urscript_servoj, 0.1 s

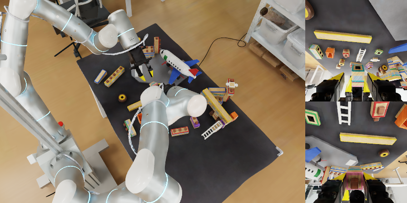R joints 19 -40 3 104 11 57 104, 605 -22 167, 0 79 -61, -100 0 0, 31. L joints -16 -39 15 110 -31 55 -70, 600 49 176, 0 -79 -61, 100 1 0, 44. Camera 181 -611 1260, 28 41 -87, 83 -56 0
servoj([0.3324, -0.7027, 0.0439, 1.8131, 0.1888, 0.9883, 1.8109]) # right
rq_move(163) # right
servoj([-0.2829, -0.6836, 0.2691, 1.9260, -0.5344, 0.9651, -1.2169]) # left
rq_move(124) # left

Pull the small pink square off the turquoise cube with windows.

servoj([0.3324, -0.7028, 0.0439, 1.8130, 0.1897, 0.9887, 1.8111]) # right
rq_move(254) # right
servoj([-0.2809, -0.6889, 0.2658, 1.9241, -0.5359, 0.9677, -1.2156]) # left
rq_move(125) # left
